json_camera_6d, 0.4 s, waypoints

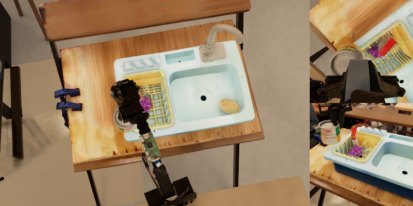R -67 13 1120, -2 28 96, 47 -85 25, 8. Camera 1253, 0 -30 -95
{"arm": {"position": [-0.067, 0.013, 1.120], "rotation": [-0.885, -0.453, 0.111, 0.466, -0.848, 0.253], "gripper": 0.008}}

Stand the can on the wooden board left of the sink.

{"arm": {"position": [-0.130, 0.023, 1.147], "rotation": [-0.981, -0.184, 0.053, 0.192, -0.934, 0.300], "gripper": 0.000}}
